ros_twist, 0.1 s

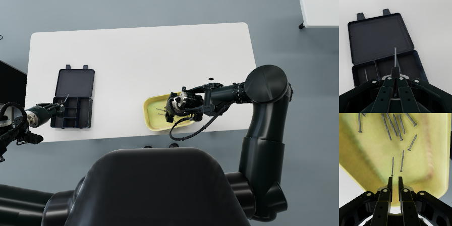R 289 -49 88, 8 29 -95, -97 24 -1, 12. L 344 417 116, 49 -25 -84, -36 -93 6, 2. Camera 135 -49 935, 16 -1 -99, -8 -100 0

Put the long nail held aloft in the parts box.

right_twist: {linear: {x: -0.014, y: -0.011, z: -0.021}, angular: {x: -0.04, y: 0.04, z: -0.02}}
right_gripper: {position: 0.013}
left_twist: {linear: {x: -0.008, y: 0.039, z: -0.017}, angular: {x: -0.02, y: 0.05, z: 0.13}}
left_gripper: {position: 0.000}
